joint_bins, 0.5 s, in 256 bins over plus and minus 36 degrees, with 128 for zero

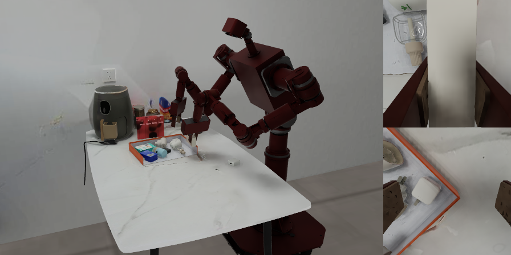R joints 161 -96 -91 -103 -15 137 31, 372 -289 120, 12 -10 -99, -62 -78 0, 74. L joints 7 109 -23 -74 -50 86 5, 347 -75 92, 1 -41 -91, -99 -9 4, 22. Camera 986 1678 841, -32 -88 -34, -94 34 0

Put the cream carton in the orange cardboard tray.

128 128 128 128 128 128 128 254 106 136 168 155 103 102 111 42
